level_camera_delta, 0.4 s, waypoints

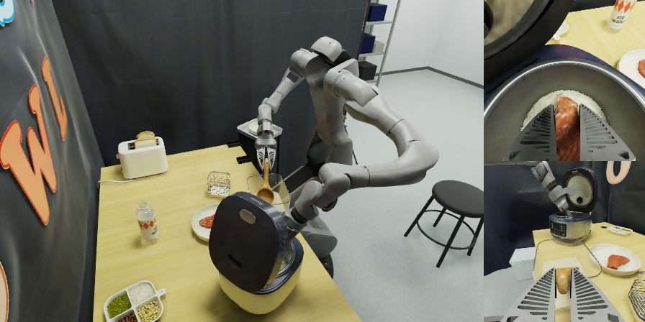R 115 804 1123, -1 38 -92, -100 0 1, 26. L 36 845 637, -55 83 -4, -8 0 100, 45. Camera 953, 0 56 83, 100 0 0

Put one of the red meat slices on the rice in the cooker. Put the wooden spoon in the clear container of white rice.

R500500500500500500474 L498509499500500501457
